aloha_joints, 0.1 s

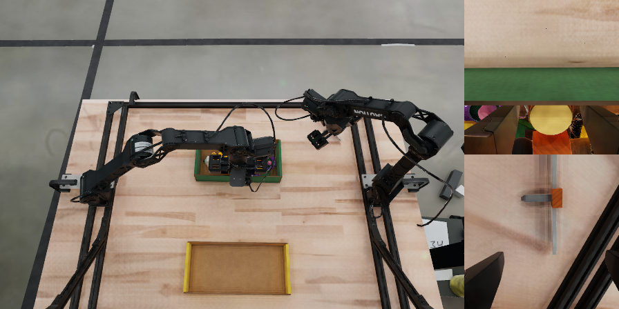R joints -46 94 55 -56 23 12, 222 -344 66, 20 -32 -93, 49 -79 38, 79. L joints 11 139 116 -67 0 102, 86 0 38, 0 -2 -100, 2 100 -2, 48. Camera -301 6 1047, 41 1 -91, 0 -100 -1
[0.196, 2.432, 2.033, -1.166, 0.006, 1.773, 0.59, -0.810, 1.649, 0.953, -0.971, 0.394, 0.213, 0.99]

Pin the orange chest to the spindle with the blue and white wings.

[0.196, 2.422, 2.075, -1.217, 0.006, 1.773, 1.00, -0.810, 1.649, 0.953, -0.971, 0.394, 0.213, 1.00]
